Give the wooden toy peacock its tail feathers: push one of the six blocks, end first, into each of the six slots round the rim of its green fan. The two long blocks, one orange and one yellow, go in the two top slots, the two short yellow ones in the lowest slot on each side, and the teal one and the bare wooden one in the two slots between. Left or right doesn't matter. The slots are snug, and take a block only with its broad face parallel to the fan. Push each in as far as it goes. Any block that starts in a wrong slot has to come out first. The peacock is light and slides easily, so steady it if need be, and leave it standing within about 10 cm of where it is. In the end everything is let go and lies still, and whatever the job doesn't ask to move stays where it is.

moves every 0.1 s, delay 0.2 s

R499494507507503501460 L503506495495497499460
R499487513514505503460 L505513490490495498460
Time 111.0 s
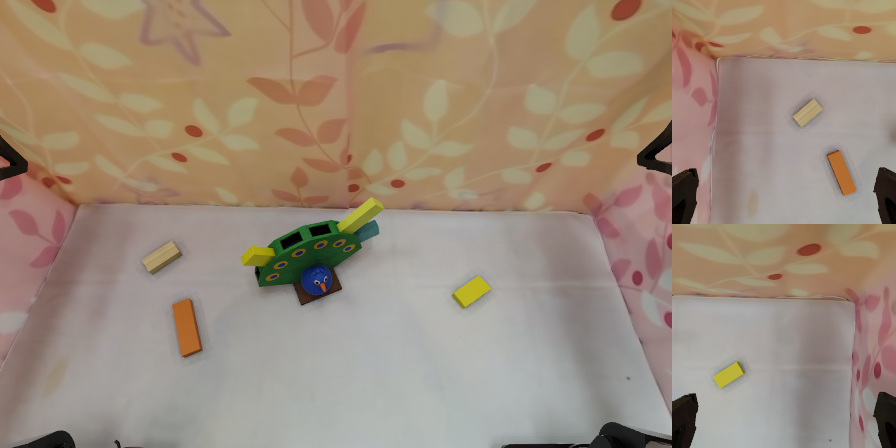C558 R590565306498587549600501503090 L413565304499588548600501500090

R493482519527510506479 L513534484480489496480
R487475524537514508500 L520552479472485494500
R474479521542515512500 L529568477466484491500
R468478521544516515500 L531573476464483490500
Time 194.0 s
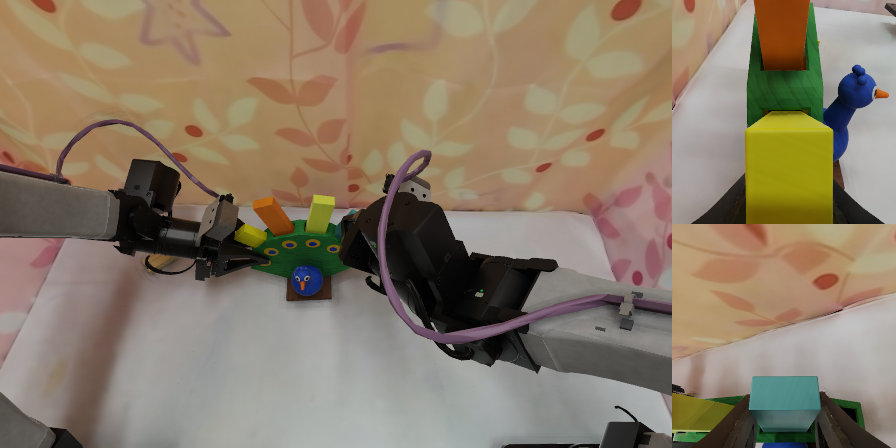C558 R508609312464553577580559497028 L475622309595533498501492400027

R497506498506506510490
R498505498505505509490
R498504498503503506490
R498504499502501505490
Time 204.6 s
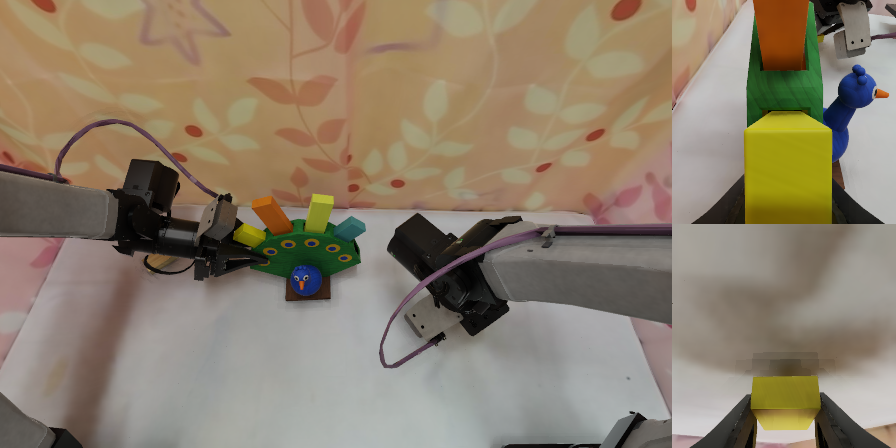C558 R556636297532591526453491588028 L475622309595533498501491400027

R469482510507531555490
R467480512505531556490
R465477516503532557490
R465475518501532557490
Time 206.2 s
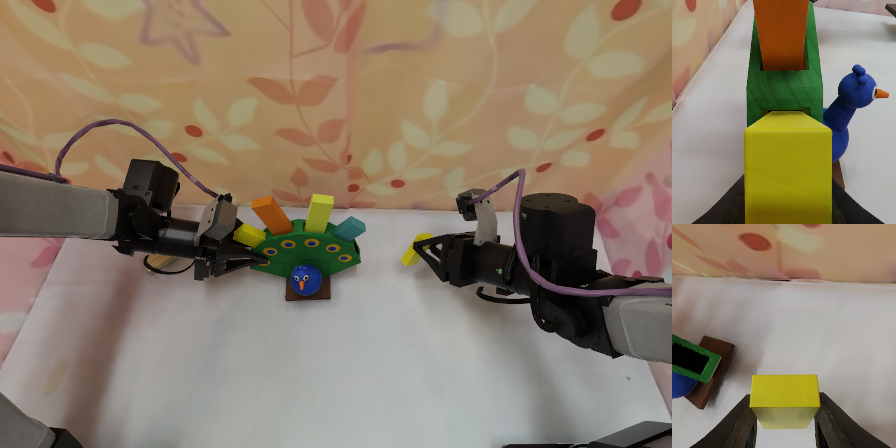C558 R535622312436552556574561527028 L475622309595533498501491400027

R480475517490523532490
R480480512493518526490
R481485506497511516490
R481489503501505508490
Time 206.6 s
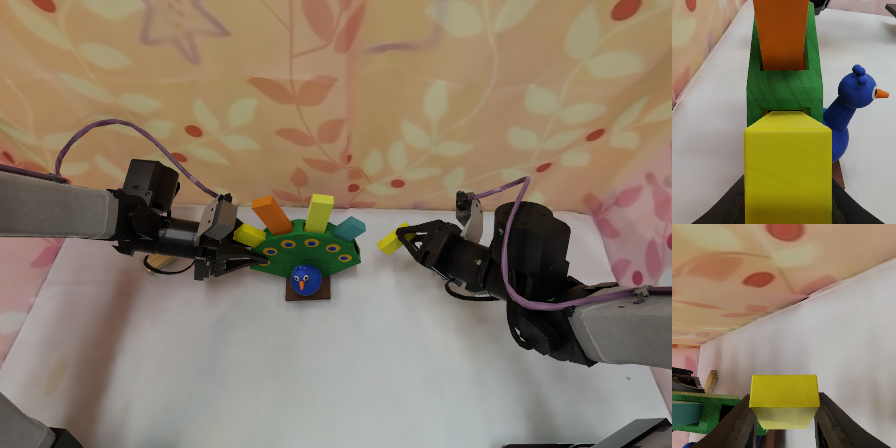C558 R528621315437545563557582498028 L475622309595533498501491400027

R486487504504501504490
R490484505506499504490
R493482508507499504490
R493482508507499504490
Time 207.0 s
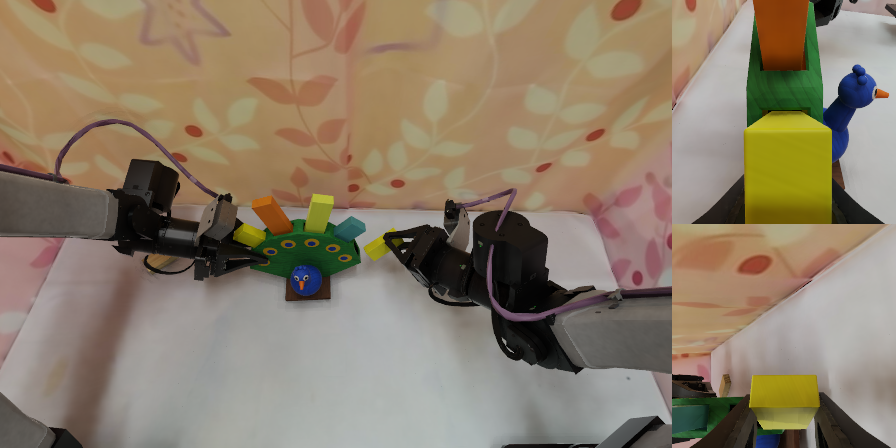C558 R524623313437547562554584491028 L475622309595533498501491400027

R494482508507500504490
R494482509507500504490
R494482509507500504490
R494482509507500504490
R494483508507500503490
R495486507506500503490
R496491504504499502490
R498495502
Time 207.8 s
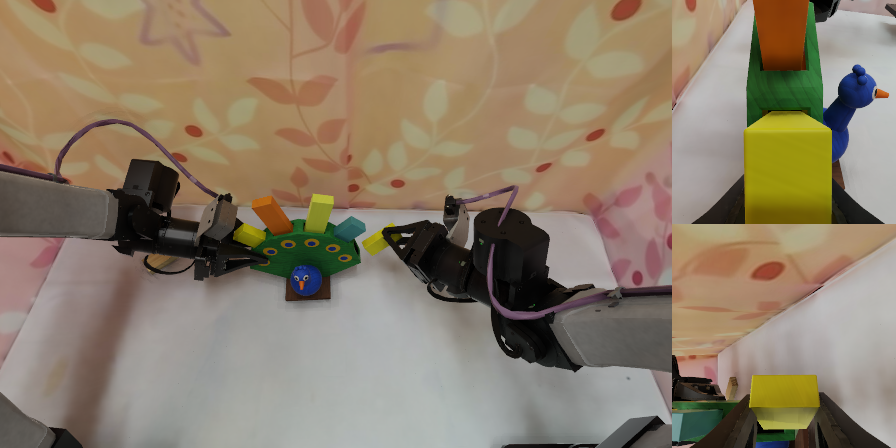C558 R523619314436542564552586495028 L475622309595533498501491400027

hold
hold
hold
hold
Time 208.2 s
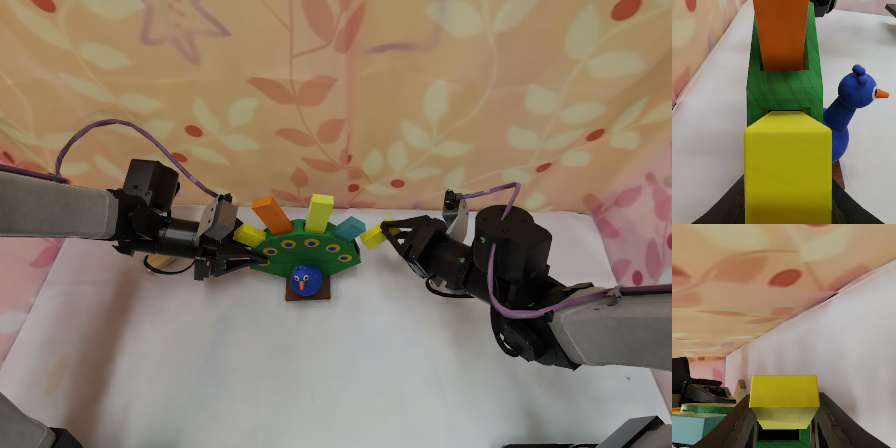C558 R522618315435541564551586497028 L475622309595533498501491400027

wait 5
R500502494498500498490
R499502491497500497490
R499502488496501496490
R499500490497501496490
R499502494498502497490
R499505497498502498490
R496504500500503500490
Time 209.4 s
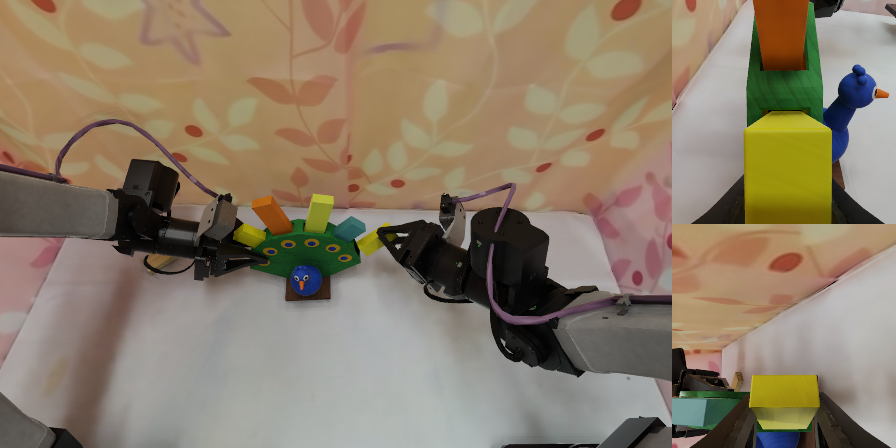C558 R521618312436544563553585496028 L475622309595533498501491400027

R495503502501503502490
R496502503501503502490
R498498503501503502490
R498496501501502502490
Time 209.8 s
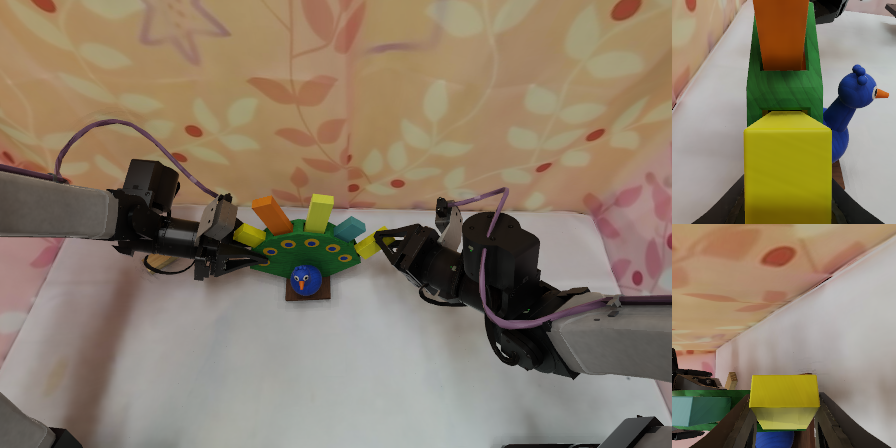C558 R520620312437544564554584495029 L475622309595533498501491400027

R498496501
R498496500
R498496500
R498497500
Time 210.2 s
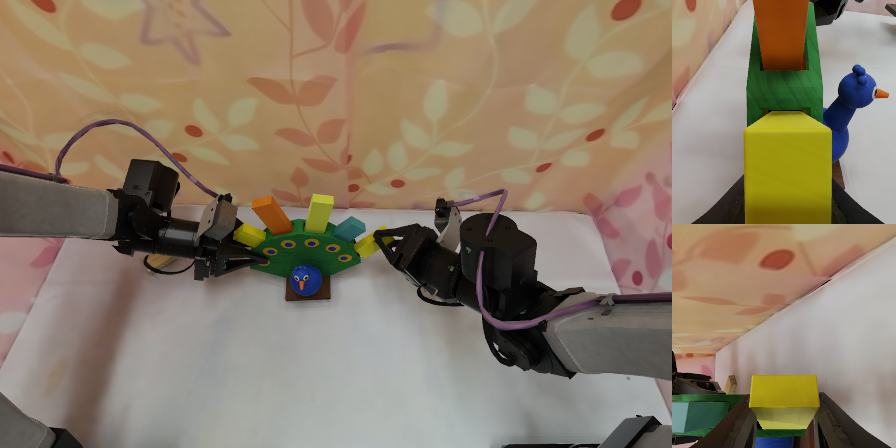C558 R520620313438544565554584495028 L475622309595533498501491400027

R499498500
hold
hold
hold
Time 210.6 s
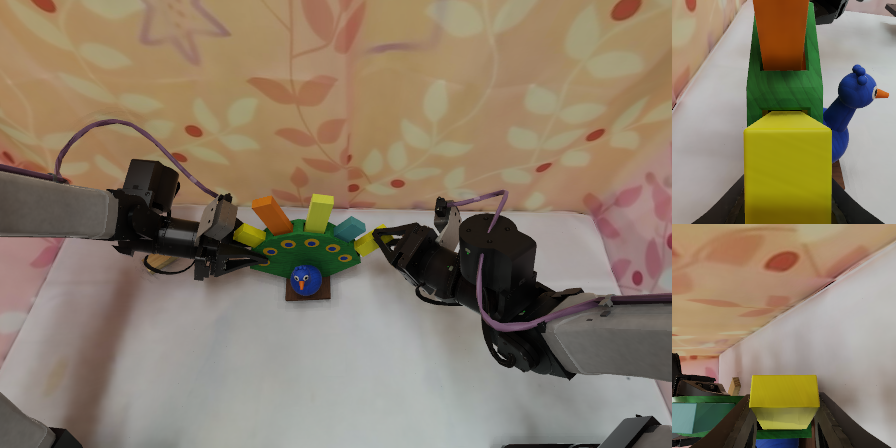C558 R520619313438543565553585495029 L475622309595533498501491400027

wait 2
R501499502501500501490
R501497503502501502490
R499497502
R498499501
R496500499
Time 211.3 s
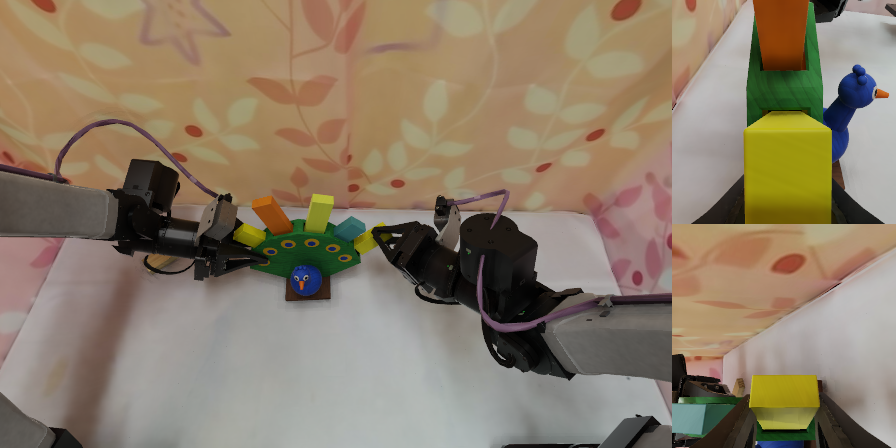C558 R519618313437541566552585496029 L475622309595533498501491400027

R495501499500502502490
R495503498502507506490
R496504497503511510490
R495505496504515513490
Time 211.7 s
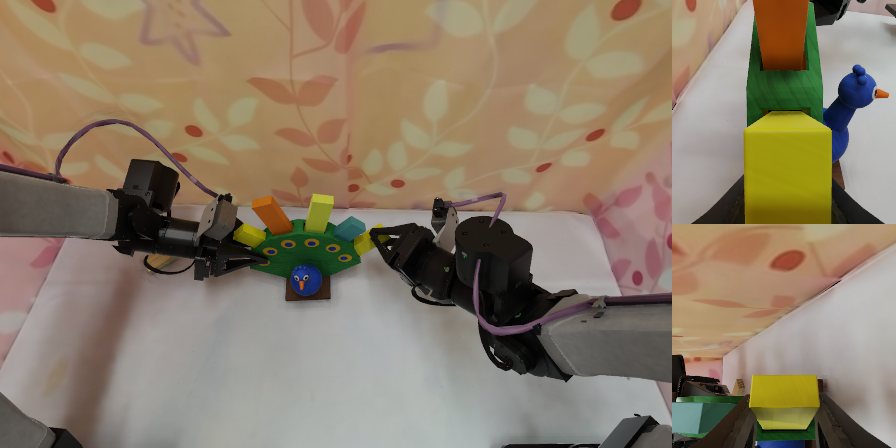C558 R518619313438541567551586495028 L475622309595533499502491400027

R495505496504515513490
R495505496503514512490
R495505496502511510490
R497504496501510508490
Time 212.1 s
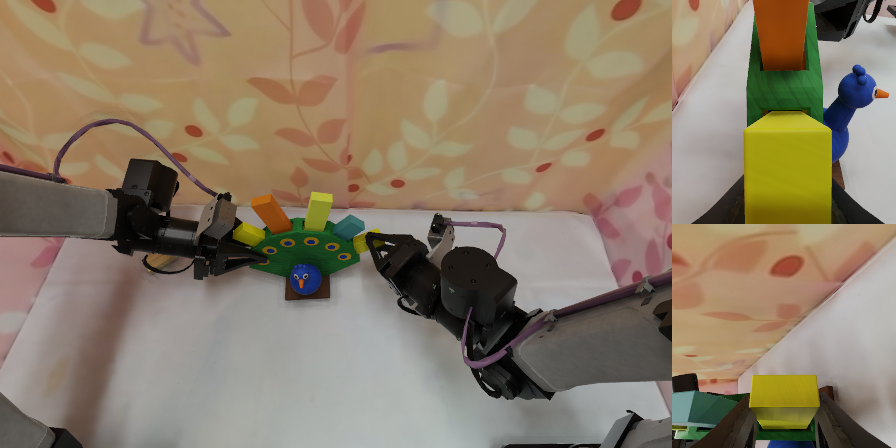C558 R516621311445530578540591493029 L475622309595533499502490400027

R498504497501509507490
R497504497501507506490
R497503498501504504490
R497503498
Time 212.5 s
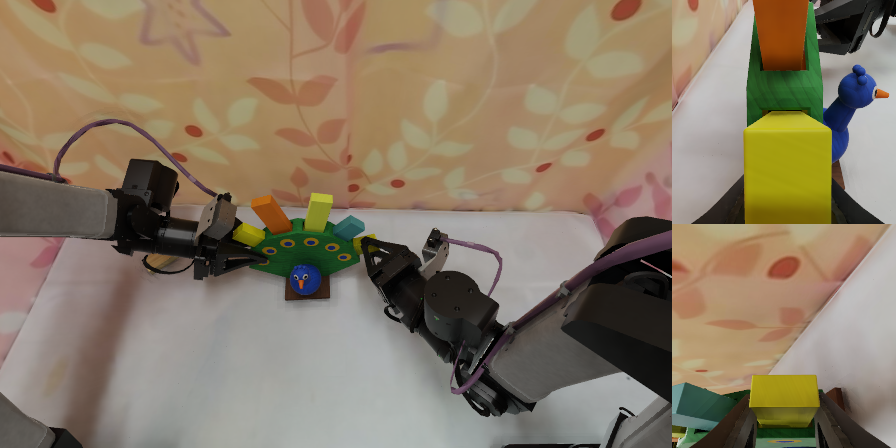C558 R515622310452524584532594491028 L475622309595533499502491400027

R497502498
R497502499
R497503499
R497503499
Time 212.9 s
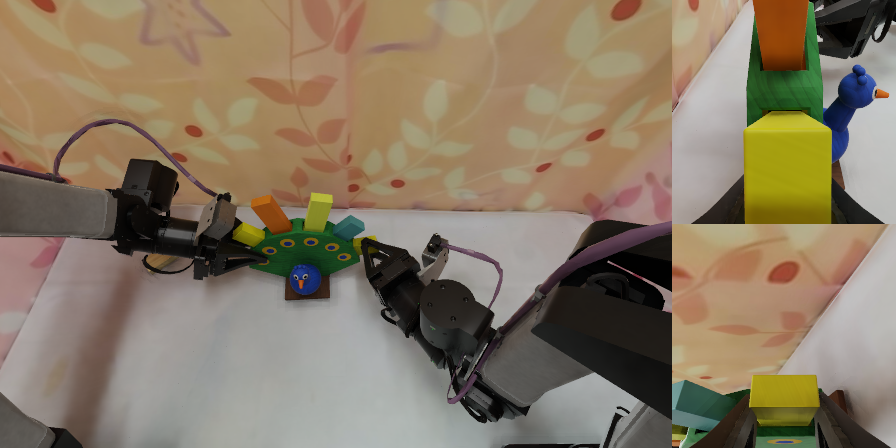C558 R515622310453523585531595491028 L475622309595533499502491400027

R497502499
R497502499
R497502499
R497502499
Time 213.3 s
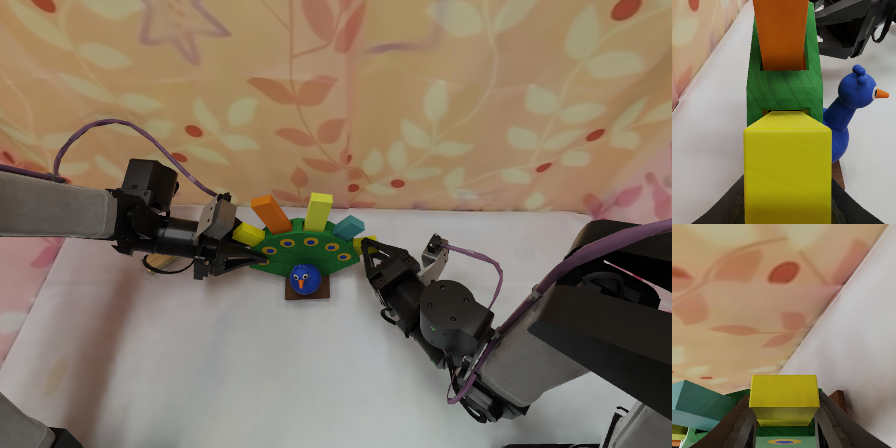C558 R515622310453523585531595491028 L475622309594533499502491400027

R497502499
R497502499
R497502499
R497502499499498500522
R497502499499498500522
R497502499499498500520
R504504499
R507505500499502497500
R507505500499503497500
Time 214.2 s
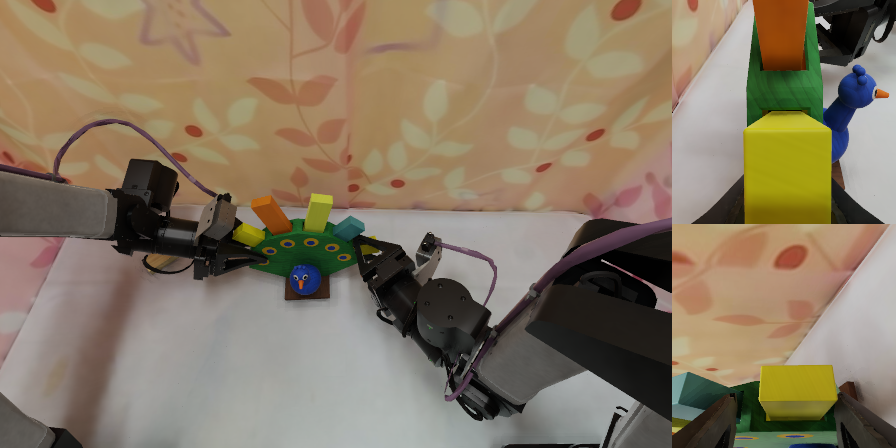C558 R512622310449522583528596492050 L475622309594533499502492400027

R507504500499503497500
R509502501500504498500
R510499502501505499500
R509495499501504499500
R509493495501503500500
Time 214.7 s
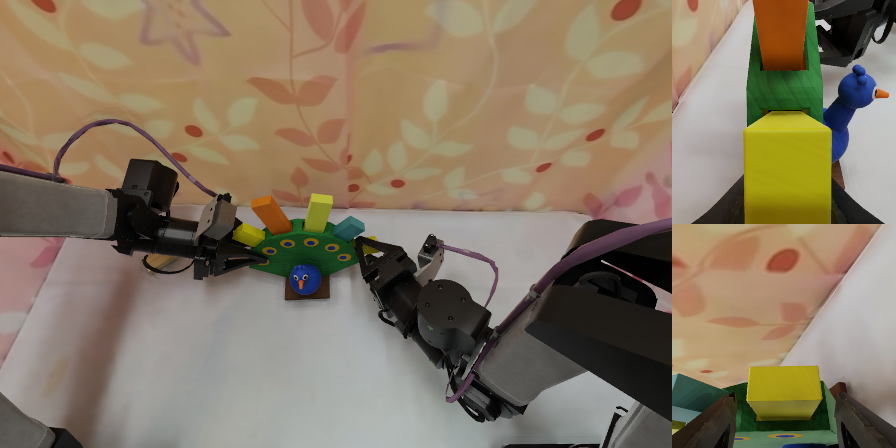C558 R514623309451524584530595491050 L475622309594533499502492400027

R511492485501501499500
R513492477501499497500
R511507472501483479500
R509522472502469460500
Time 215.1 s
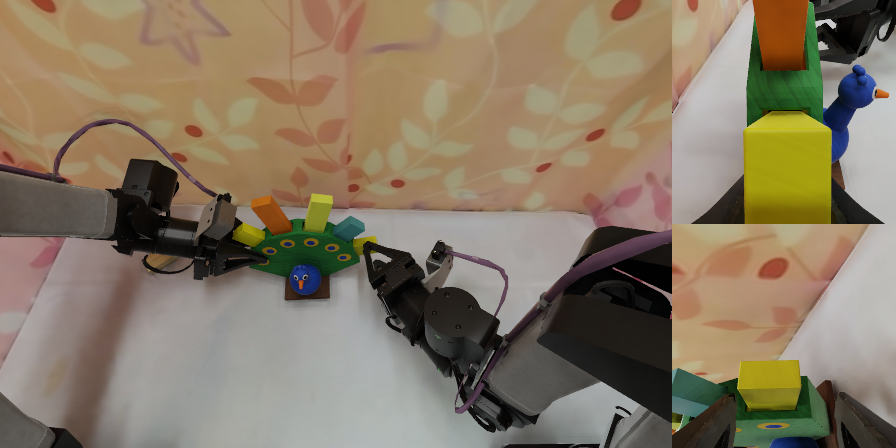C558 R517623305452526584533594489050 L475622309594533499502492400027

R507521475506458456500 L503501500504499504490
R509519476508453458500 L505502501509499508490
R509514476509451465500 L506501499511499510490
R507508476511451471500 L505501499511498510490
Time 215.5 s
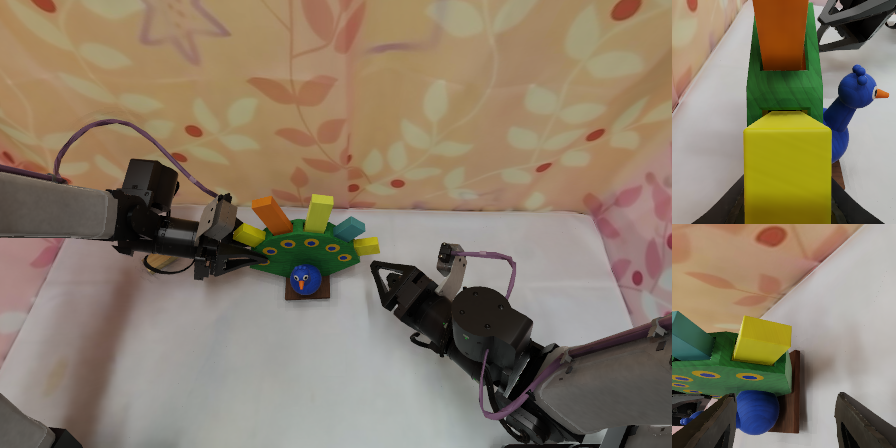C558 R523624300440541568565576511050 L476622308593536500501497400027

R504501478514450477500 L503501498507498507490
R501494482517449482500 L501501497503498504490
R500488485520448487500 L501501497502500503490
R501485486522446490500 L500502496
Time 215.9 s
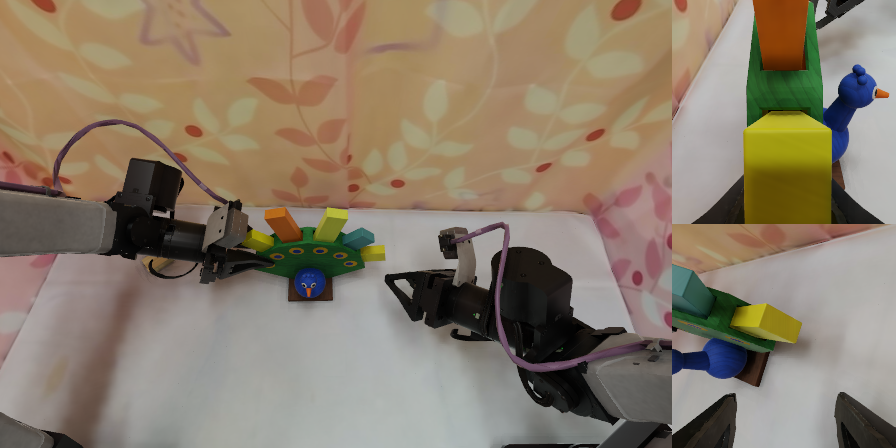C558 R527624299427550546568556547050 L478622307591540502502502400027

R500483488524448493500 L500502496
R499483490524450496500 L500502497
R495486491526452499500 L499502497501501502524
R493486494527453503500 L499502497501501502524
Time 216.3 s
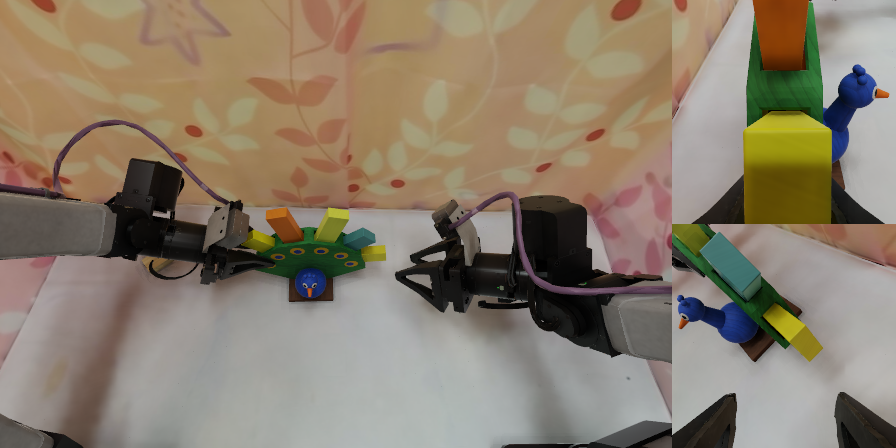C558 R528619302416550523543534584050 L478622307591541503502502400027

R483488500531456507500 L490499490498501502521
R475489506534460510500 L480491486495502498500
R472494509527474509500 L472482487495502497500
R471496512519487507500 L467475489495501495500
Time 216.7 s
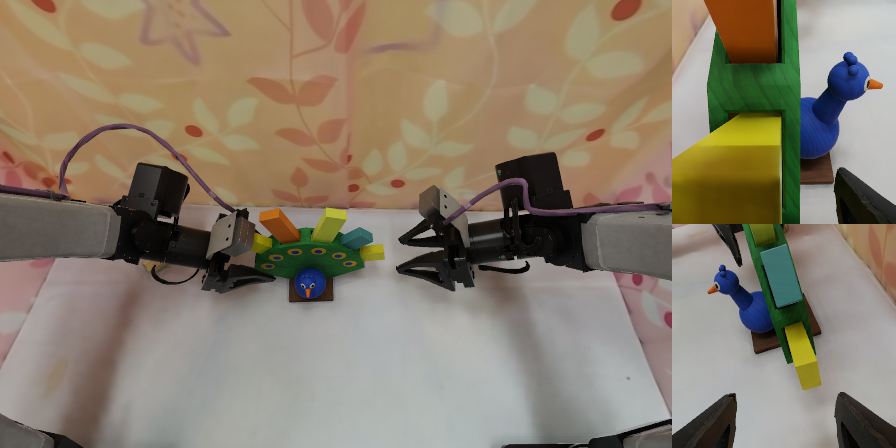C558 R524618307411545503506507600050 L475625303589546499500498400049

R475497506509494505500 L466469491496500495500
R479498503503498504500 L465466493497500496500
R489499499498499502500 L462473501496493513500
R495500495496499501500 L458481509496487531500
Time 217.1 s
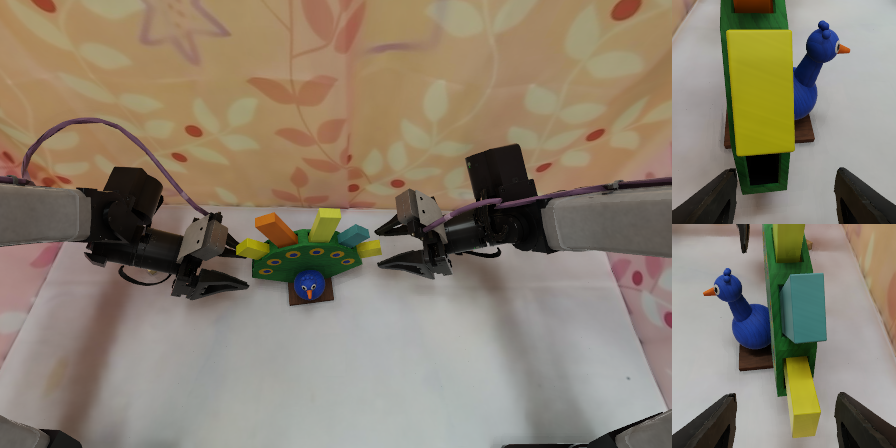C558 R517619308409542500498496600050 L466623301588548496500492400049

R499501495495499500500 L466477518501473535500
R499501495496499500500 L473471528506459531500
R500501495496499500500 L484469524509448519500
R499500495496499501500 L492469520510442508500
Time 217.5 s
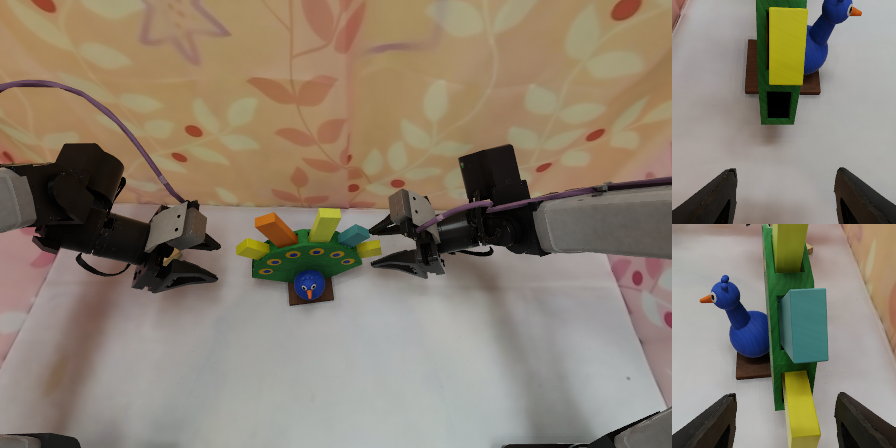C558 R516619308409542499497496600050 L456616303567573512519498402049

R499500495496499501500 L496468517511438493500
R499500495496499501500 L499464519514435483500
R499500496496499501500 L503463517515436471500
R499500496497499501500 L506461516515438461500
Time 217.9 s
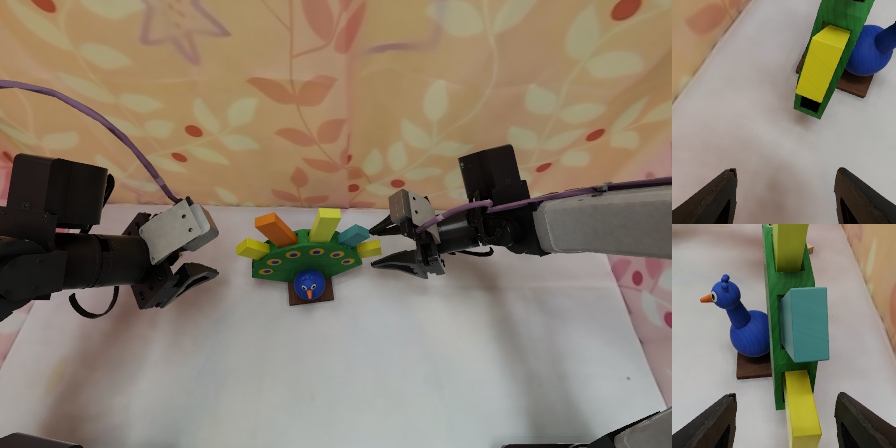C558 R516619308409542499497496600050 L457612300545576546562510423049

R499499497 L508460516514442450500
R499497498 L509458516514445443500
R499497499 L512460516512452437500
R499498500 L515460514510458434500
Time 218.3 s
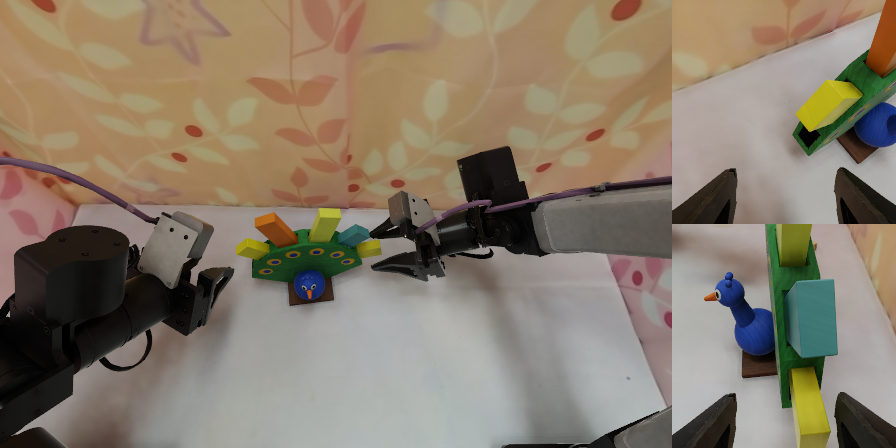C558 R516620307409542498497499600050 L463609297535557575593486467049

L515465513507465437500
L516468511505472442500
L514474510504481454500
L513480510503487464500
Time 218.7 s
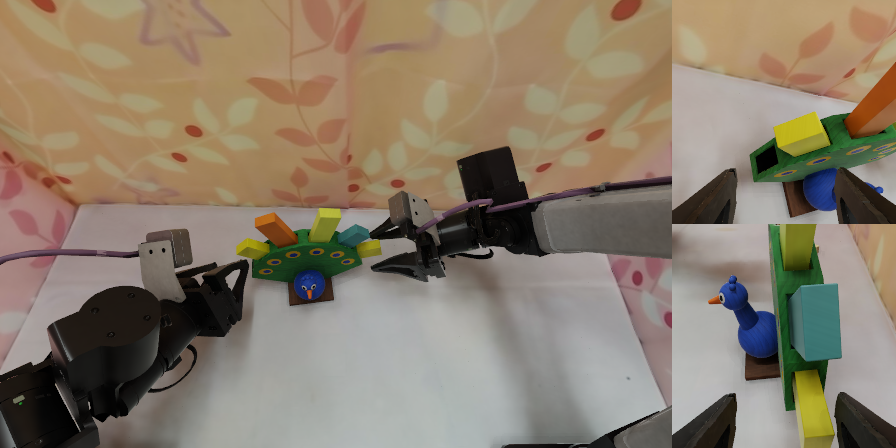C558 R516620307409541497497500600050 L467608297533541585586449492049

L510484512503493477500
L510487513503498486500
L505489511503499491500
L504489508502499493500
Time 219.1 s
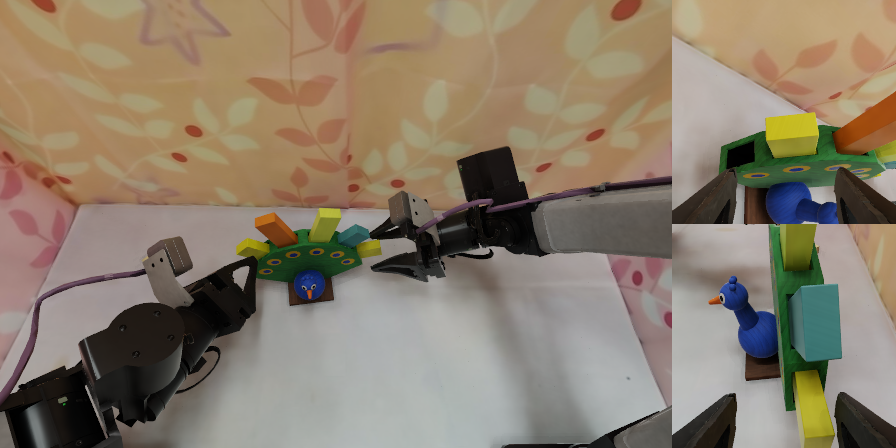C558 R516620307409541497497500600050 L470611298532538587576435501049

L502487507503499493500
L502486507503499493500
L502486507503499493500
L502486507503499493500
